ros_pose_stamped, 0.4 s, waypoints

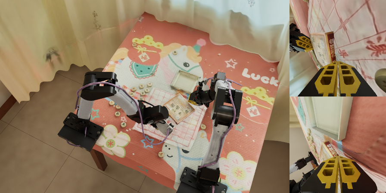R 371 -104 20, -13 69 -71, 11 -70 -70, 0. L 229 -28 17, 61 -33 -72, -63 35 -70, 0. Camera -367 -210 1223, 46 23 -85, 44 -90 0
right_pose: {position: {x: 0.3707, y: -0.1042, z: 0.0197}, orientation: {x: -0.922, y: -0.077, z: 0.038, w: 0.377}}
right_gripper: {position: 0.0000}
left_pose: {position: {x: 0.2293, y: -0.0279, z: 0.0173}, orientation: {x: -0.470, y: 0.799, z: -0.320, w: 0.197}}
left_gripper: {position: 0.0000}

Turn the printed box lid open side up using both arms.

right_pose: {position: {x: 0.3672, y: -0.1017, z: 0.0197}, orientation: {x: -0.922, y: -0.074, z: 0.037, w: 0.377}}
left_pose: {position: {x: 0.2385, y: -0.0345, z: 0.0177}, orientation: {x: -0.470, y: 0.798, z: -0.323, w: 0.197}}
